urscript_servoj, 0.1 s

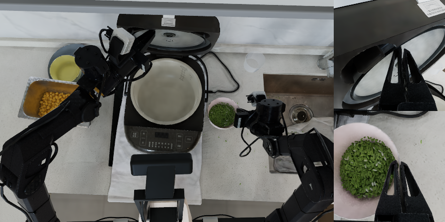R joints 3 94 -31 -34 10 6, 370 -274 97, 61 23 -76, 10 -97 -21, 3. L joints -36 104 -92 -24 -5 12, 497 22 399, 75 -66 -4, -66 -75 1, 0. Camera 136 -10 993, 26 -1 -97, -2 -100 0
servoj([0.0571, 1.6483, -0.5348, -0.5876, 0.1685, 0.1092]) # right
rq_move(248) # right
servoj([-0.6266, 1.8181, -1.6082, -0.4263, -0.0954, 0.2106]) # left
rq_move(255) # left

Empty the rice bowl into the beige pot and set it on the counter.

servoj([0.0443, 1.5080, -0.6328, -0.3922, 0.1818, 0.0930]) # right
rq_move(255) # right
